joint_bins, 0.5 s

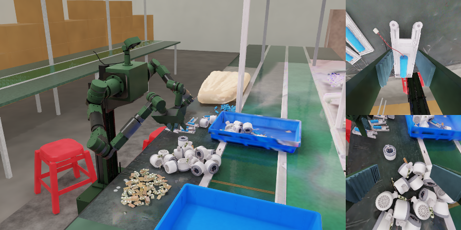R joints 156 -40 -120 -104 99 94 -33, 442 -289 183, 25 61 -75, 97 -18 17, 86. L joints -140 -109 160 -93 -58 120 -81, 326 -19 56, -16 4 -99, -28 -96 1, 39. Camera 943 -1738 814, -32 88 -34, 94 34 0

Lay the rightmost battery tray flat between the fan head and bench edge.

128 128 128 128 128 128 128 255 123 102 138 179 135 98 103 0
